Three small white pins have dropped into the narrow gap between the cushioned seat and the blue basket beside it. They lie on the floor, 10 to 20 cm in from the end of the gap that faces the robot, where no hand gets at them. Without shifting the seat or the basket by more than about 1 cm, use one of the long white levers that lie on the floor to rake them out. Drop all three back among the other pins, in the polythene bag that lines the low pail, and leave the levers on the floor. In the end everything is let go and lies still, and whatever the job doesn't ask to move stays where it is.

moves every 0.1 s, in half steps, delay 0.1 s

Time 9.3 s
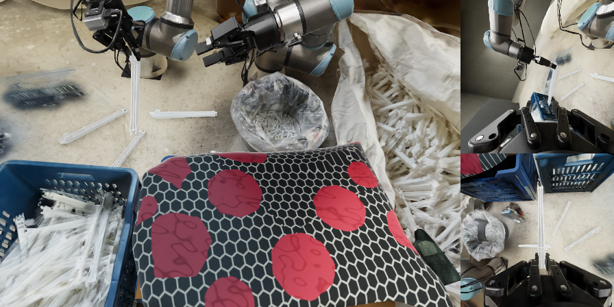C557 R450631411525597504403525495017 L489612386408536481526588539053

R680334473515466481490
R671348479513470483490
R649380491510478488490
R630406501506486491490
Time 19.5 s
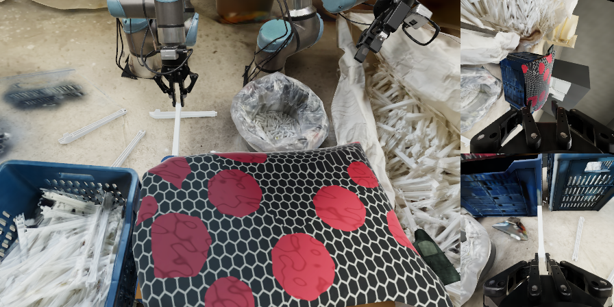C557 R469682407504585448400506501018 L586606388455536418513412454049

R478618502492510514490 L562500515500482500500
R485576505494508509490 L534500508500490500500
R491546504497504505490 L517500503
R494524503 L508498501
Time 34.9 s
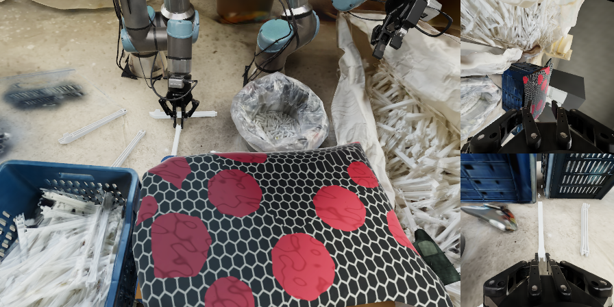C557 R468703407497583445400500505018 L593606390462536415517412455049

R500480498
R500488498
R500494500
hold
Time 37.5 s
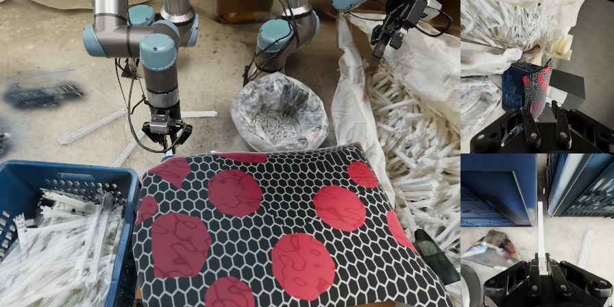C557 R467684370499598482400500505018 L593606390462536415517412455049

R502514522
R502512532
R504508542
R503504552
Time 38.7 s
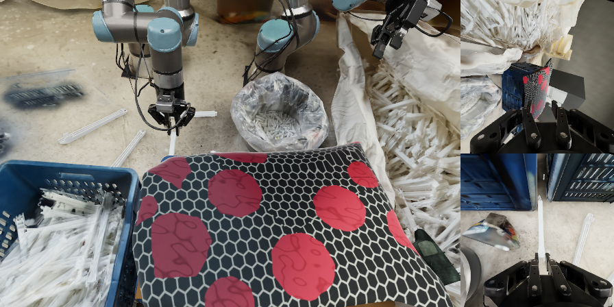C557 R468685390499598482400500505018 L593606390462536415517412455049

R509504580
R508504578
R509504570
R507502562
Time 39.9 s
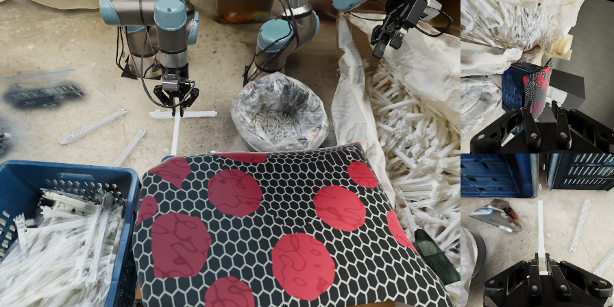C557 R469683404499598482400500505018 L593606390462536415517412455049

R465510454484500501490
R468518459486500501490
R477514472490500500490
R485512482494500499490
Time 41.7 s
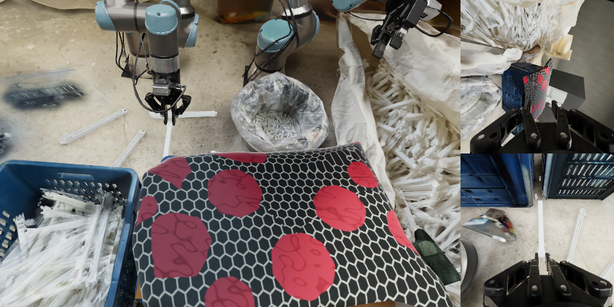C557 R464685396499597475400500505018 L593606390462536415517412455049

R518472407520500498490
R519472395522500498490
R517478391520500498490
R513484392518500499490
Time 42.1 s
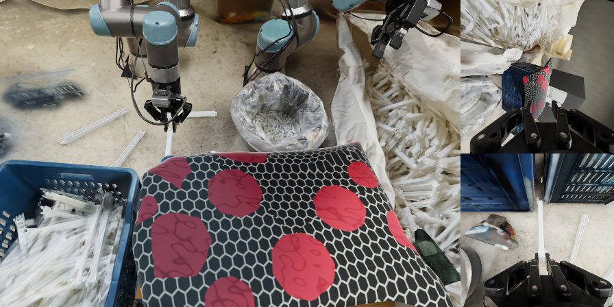C557 R466681385500599483400500505018 L593606390462536415517412455049

R508492411514500499490
R505498428510500500490
R504504453506500501490
R503510471
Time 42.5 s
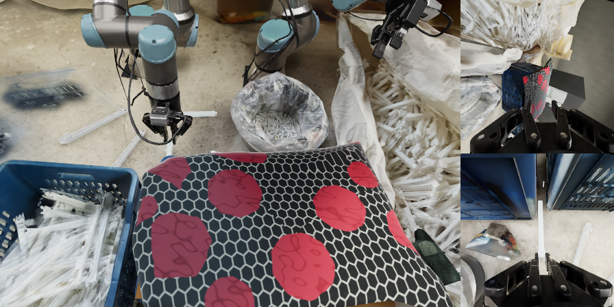C557 R467681375500599488400500505018 L593606390462536415517412455049

R501512484
R501514492
R501512496
R502510498
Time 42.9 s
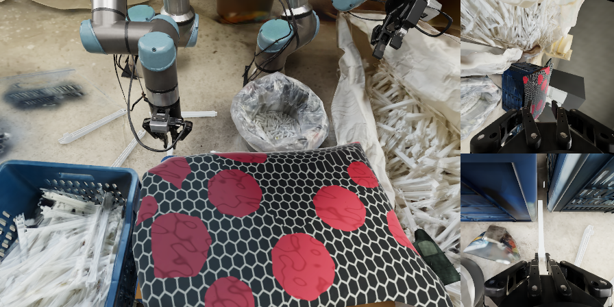C557 R467682373499599489400500505018 L593606390462536415517412455049

R502508500
R502506500
R500502500
hold
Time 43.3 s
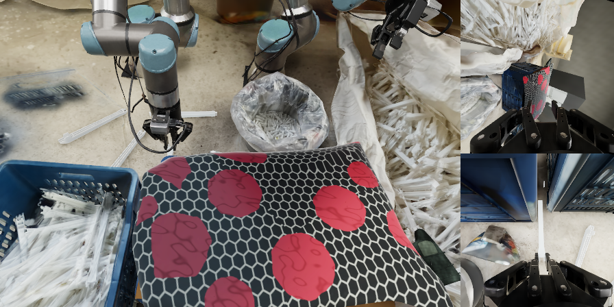C557 R467683373499599489400500505018 L593606390462536415517412455049

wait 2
R500500502
R501500504
R500502510
R497502515
R495502519
R496502521
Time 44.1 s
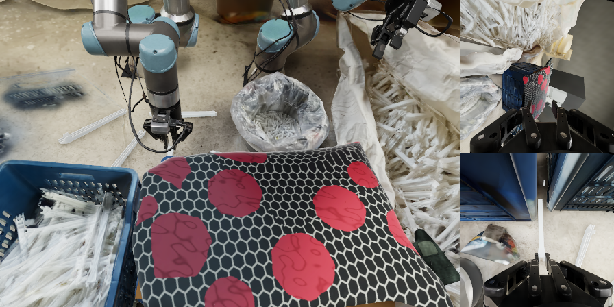C557 R467684374499599489400500505018 L593606390462536415517412455049

R494502523
R494502523
R495502527
R497500529
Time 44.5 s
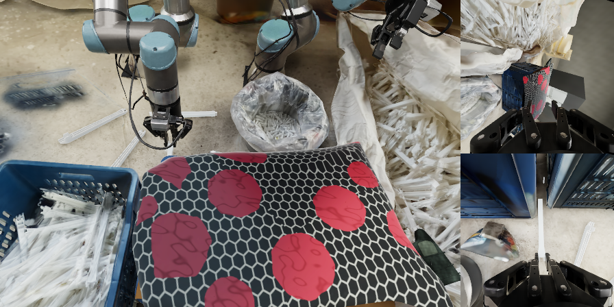C557 R467684377499599489400500505018 L593606390462536415517412455049

R500500531
R500500533
R500500535
R500500535
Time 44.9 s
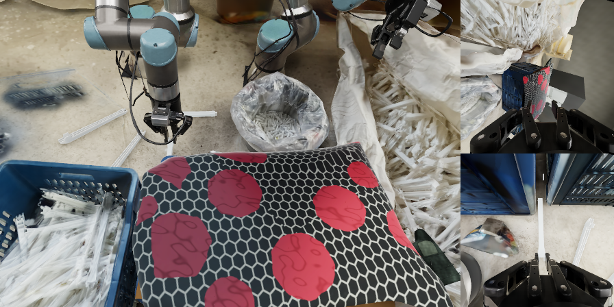C557 R466684381499599489400500505018 L593606390462536415517412455049

R503500536
R503500536
R505500538
R505498538
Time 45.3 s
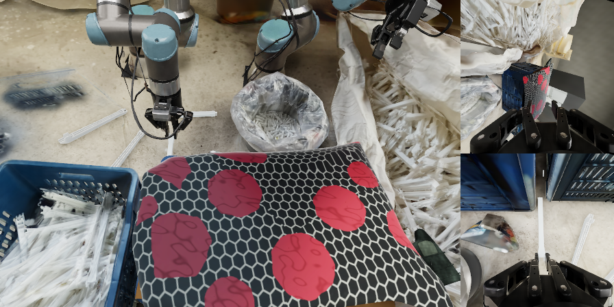C557 R467685385499599489400500505018 L593606390462536415517412455049

R505498540
R505498540
R505500540
R505500540
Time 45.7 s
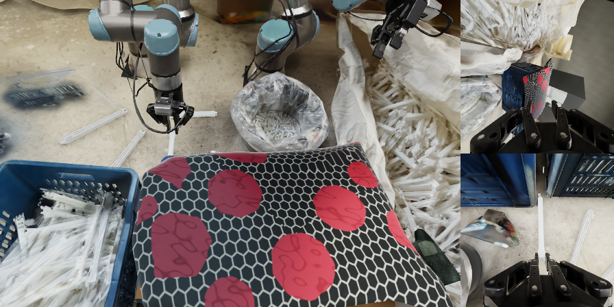C557 R467685390499599489400500505018 L593606390462536415517412455049

R505500540
R505500540
R505500540
R505500540
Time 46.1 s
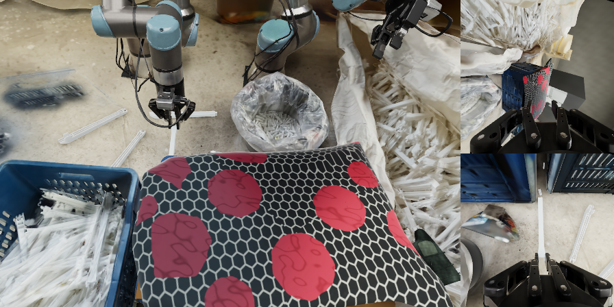C557 R468685395499599489400500505018 L593606390462536415517412455049

R505500540
R506500542
R506500542
R506500542
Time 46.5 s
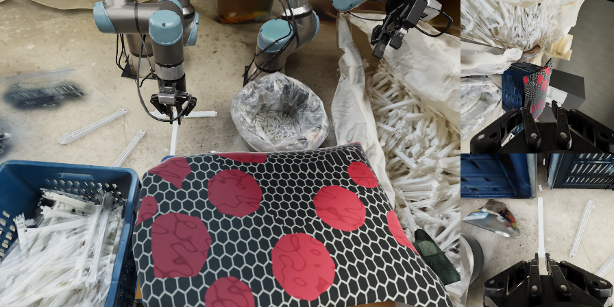C557 R468685400499599489400500505018 L593606390462536415517412455049

R505500536
R503500530
R504498522
R503494514
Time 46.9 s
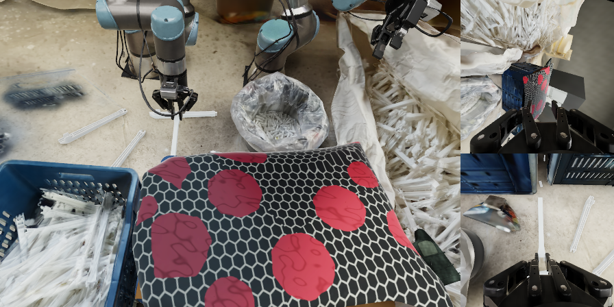C557 R469685404499599489400500505018 L593606390462536415517412455049

R501484508
R501472504
R495474495494500499490
R489476486488500500490
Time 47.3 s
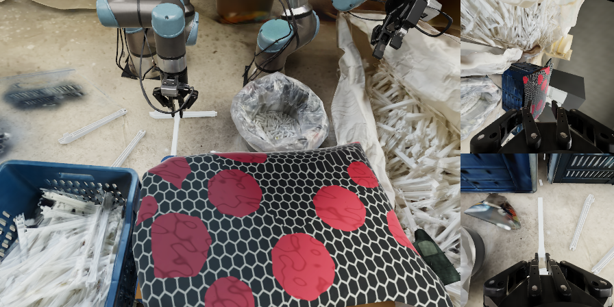C557 R469684405499599489400500505018 L593606390462536415517412455049

R479500473478500500490
R469520463470500501490
R467530465470500501490
R470532469472500501490
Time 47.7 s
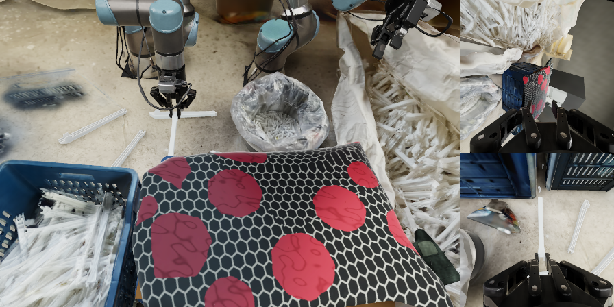C557 R467684402499598480400500505018 L593606390462536415517412455049

R478524478480500502490
R485516486488500500490
R492508491494500499490
R495504495
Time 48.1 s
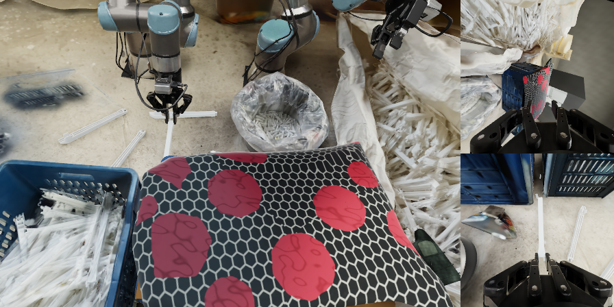C557 R464687399499596473400500505018 L593606390462536415517412455049

hold
hold
hold
hold
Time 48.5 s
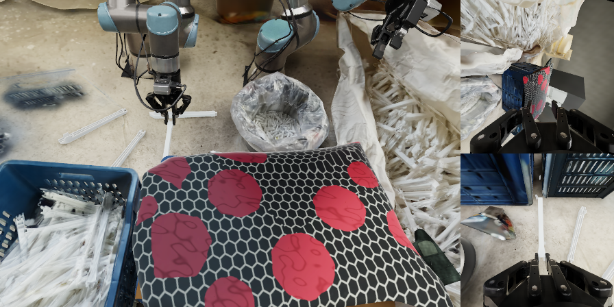C557 R464687399499596472400501505018 L593606390462536415517412455049

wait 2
R497504496498496500490
R492510491496494501490
R482526479490486500490
R472542469484480501490
R462554458480476500490
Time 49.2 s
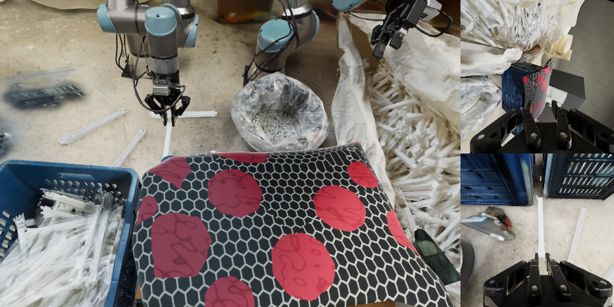C557 R462689397500595470400501501018 L593606390462536415517412455049

R456564451475472498490
R454566449473470499490
R454566449473470499490
R462558458478474500490
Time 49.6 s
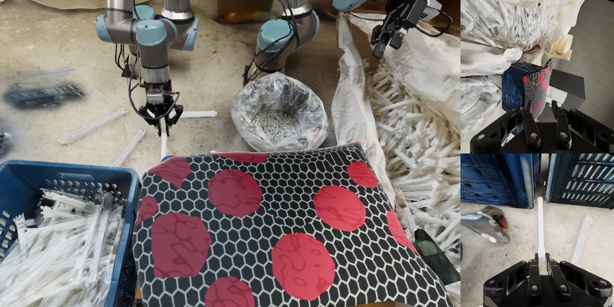C557 R457697391505592460401501490018 L593606390462536415517412455049

R471550465484480499490
R481540475490486500490
R489532482494492499490
R490522488496494501490
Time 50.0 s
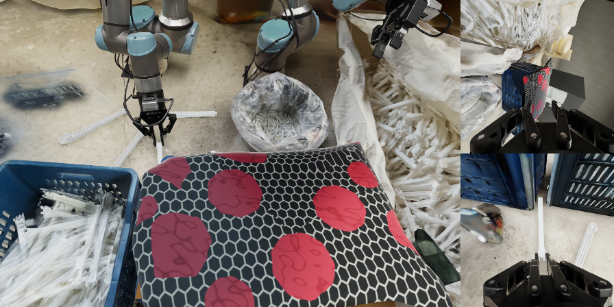C557 R454702387509589455402500482018 L593606390462536415517412455049

R488516492
R483510495498494500490
R479506496500492500490
R475504496500490500490
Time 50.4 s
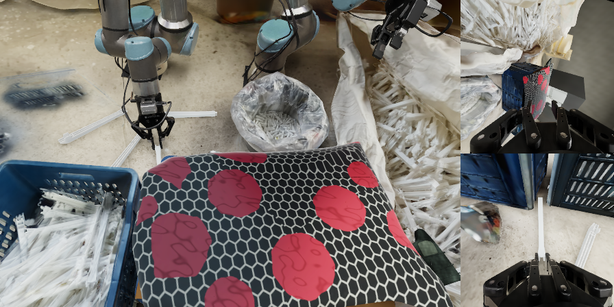C557 R452704386510588454402500479018 L593606390462536415517412455049

R473502497500490500490
R473502497500490500490
R473502497500490500490
R473500495500490500490
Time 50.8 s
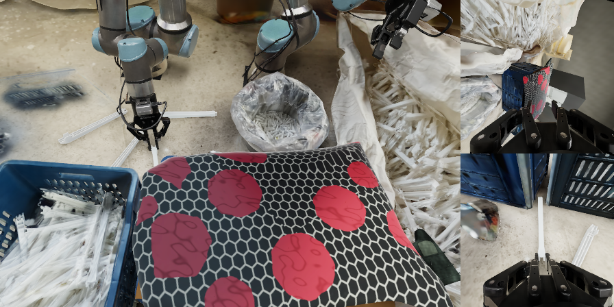C557 R449705386512588455403500475018 L593606390462536415517412455049

R471500495500488500490
R470500493500488500490
R470500491500488500490
R473500487500490500490
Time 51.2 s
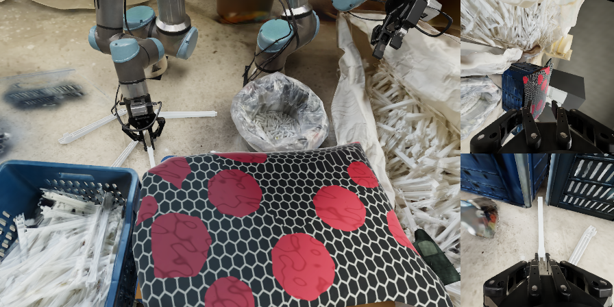C557 R446705385514588455404500471018 L593606390462536415517412455049

R475500484500492500490
R479498486
R483500485
R490498490
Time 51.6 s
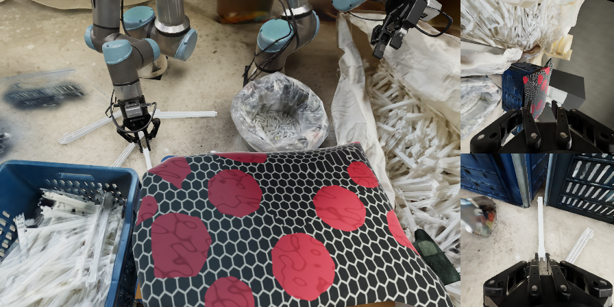C557 R443705384515588456405500468018 L593606390462536415517412455049

R494498491
R499490496500502500490
R504484499
R514478508500510500490
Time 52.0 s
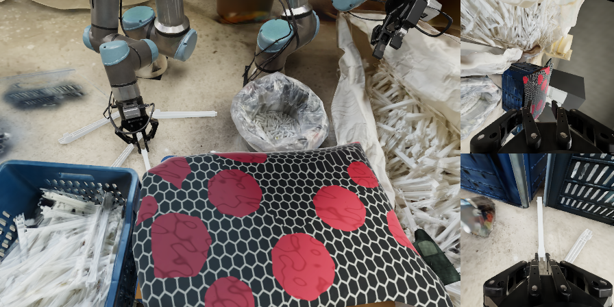C557 R442704383515588456405501468018 L593606390462536415517412455049

R523474514500514500490
R536476528500522500490
R546482540500528500490
R552488549500532500490
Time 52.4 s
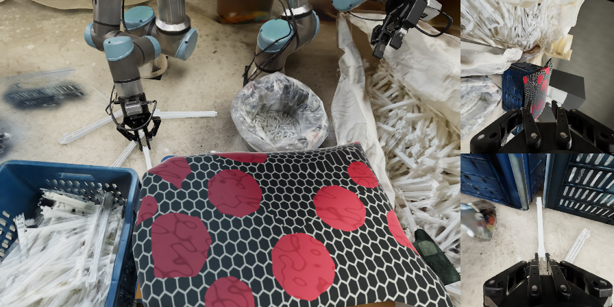C557 R445702385513589455403501474018 L593606390462536415517412455049

R554490553500534500490
R547492548500530500490
R540494539500524500490
R527496528500516500490
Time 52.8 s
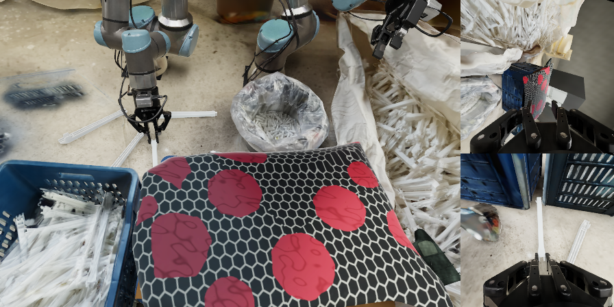C557 R451701391506589454401501487018 L593606390462536415517412455049

R517498517500510500490
R510498508
R505498505
hold
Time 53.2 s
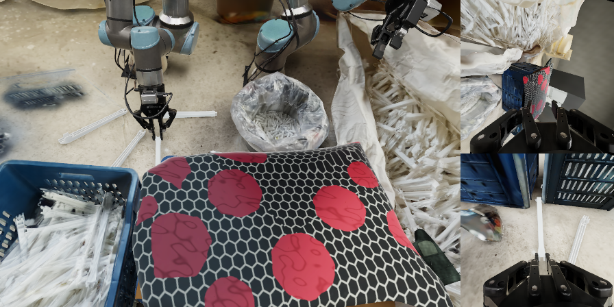C557 R453700393505589454400501491018 L593606390462536415517412455049

hold
hold
hold
hold
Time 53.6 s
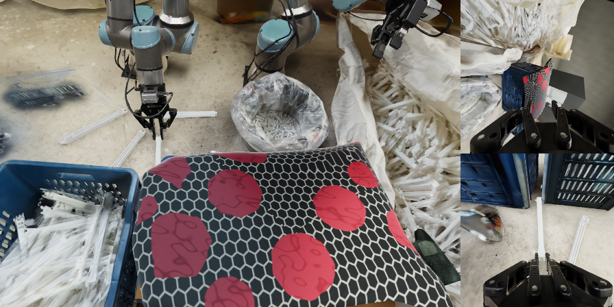C557 R454700393504589454400501491018 L593606390462536415517412455049

hold
R504502491498502500490
R509502482498504500490
R521506460498512500490
R532506439496518501490
R537508422496520501490
R541510413494522501490
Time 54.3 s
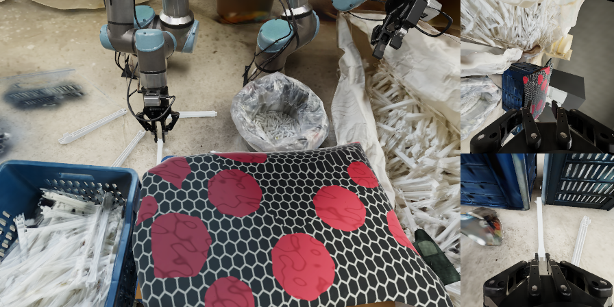C557 R456701388502588453400500496018 L593606390462536415517412455049

R535514414494520501490
R532518419494516501490
R523522439494512501490
R518526454496510501490
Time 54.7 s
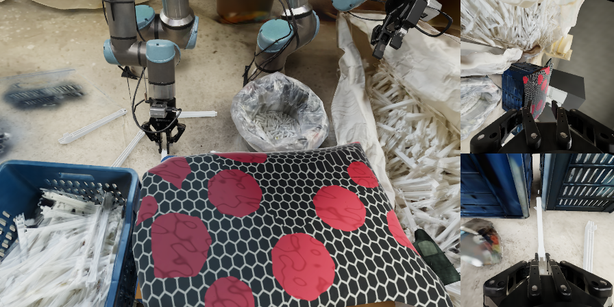C557 R460703379498587451400500504018 L593606390462536415517412455049

R512526475496506499490
R508524490
R507518503
R504512513
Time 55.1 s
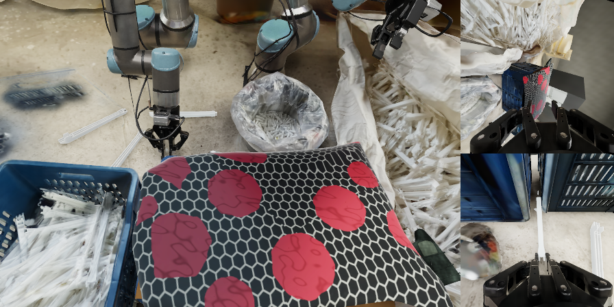C557 R462706376497587450400500507018 L593606390462536415517412455049

R506508519
R508504523
R512502520
R518500519
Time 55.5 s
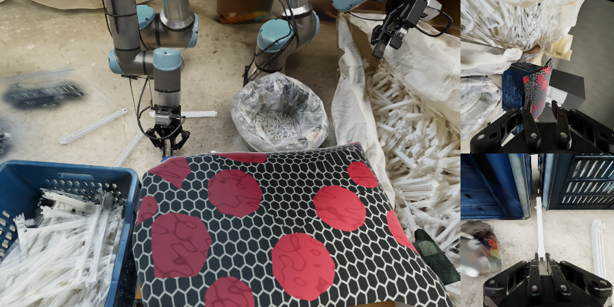C557 R463707378497587450400500507018 L593606390462536415517412455049

R517498517
R519498517
R514498522
R511500526
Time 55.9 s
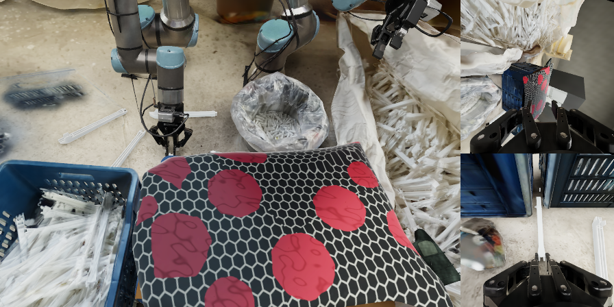C557 R465707381497587450400500507018 L593606390462536415517412455049

R508500535
R505500540
R504500546
R503500550
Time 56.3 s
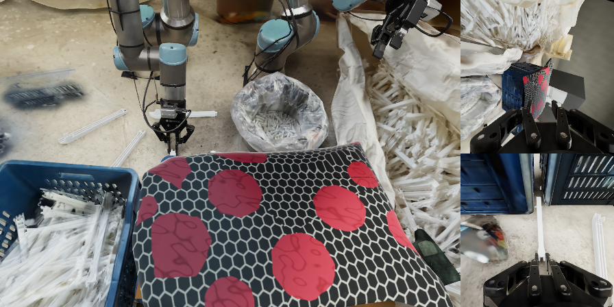C557 R466707385497587450400500507018 L593606390462536415517412455049

R503500552
R502498555
R502498557
R503498558
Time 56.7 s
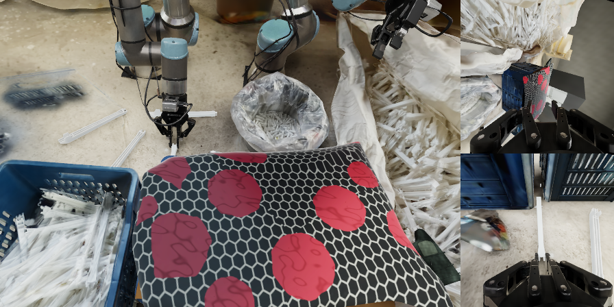C557 R466707392497587450400500507018 L593606390462536415517412455049

R503496560
R503496562502500500490
R503496562
R503496562
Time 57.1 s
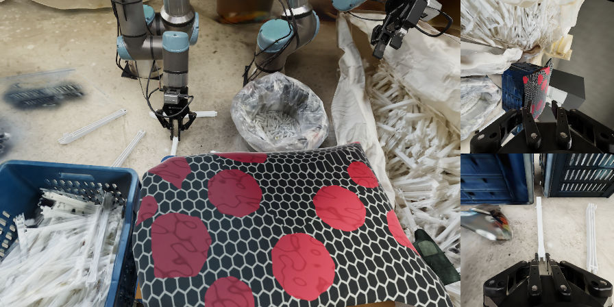C557 R466706399497587450400500507018 L593606390462536415517412455049

R503498562
R503498560
R503498548
R501498538
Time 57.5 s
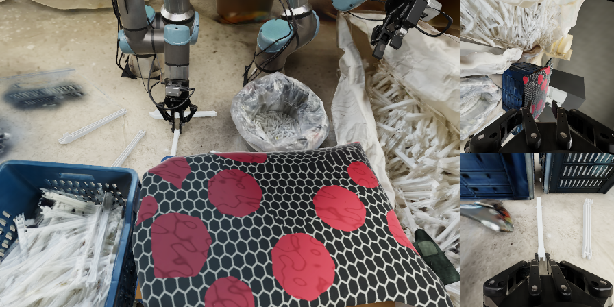C557 R467706406497587451400500507018 L593606390462536415517412455049

R500494524502500502490
R501490514
R501480506
R500472500
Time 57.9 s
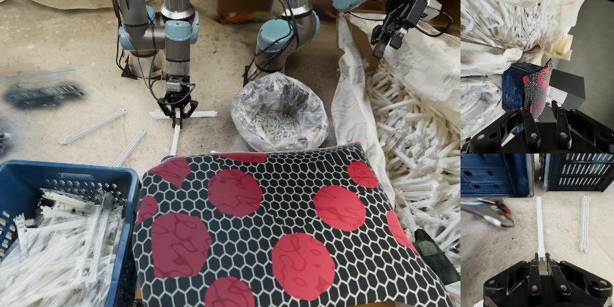C557 R467706410496587452400500507018 L593606390462536415517412455049

R501470496
R499472496
R499480496
R499488496
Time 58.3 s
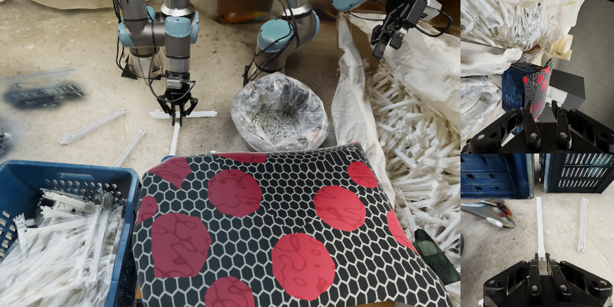C557 R467702409496588452400500507018 L593606390462536415517412455049

R499492496
R499496496
R499498496
R500498498
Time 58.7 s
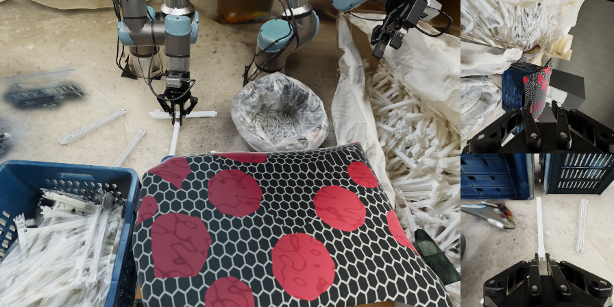C557 R467702409496588452400500507018 L593606390462536415517412455049

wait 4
R499500486
R499500472502502500490
R494500436
R493500404
R489500372
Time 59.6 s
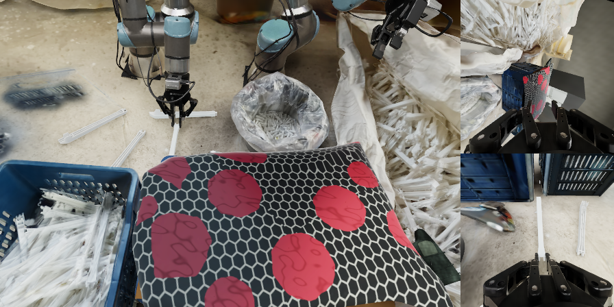C557 R467701404496588452400500507018 L593606390462536415517412455049

R485502350
R480502337
R477504329
R476506327
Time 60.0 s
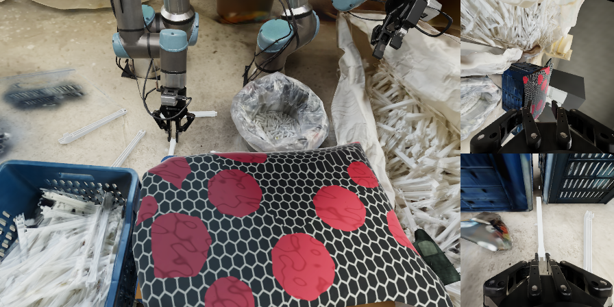C557 R465701386496588452400500508018 L593606390462536415517412455049

R475506328
R476508338500498500490
R478510347
R483512363498498498490
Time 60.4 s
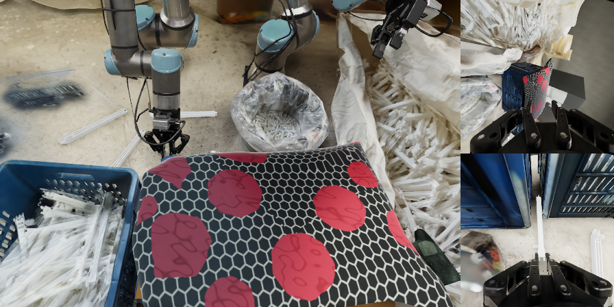C557 R462701366496588452400500507018 L593606390462536415517412455049

R486514377
R488516401
R491520420498500500490
R495524448
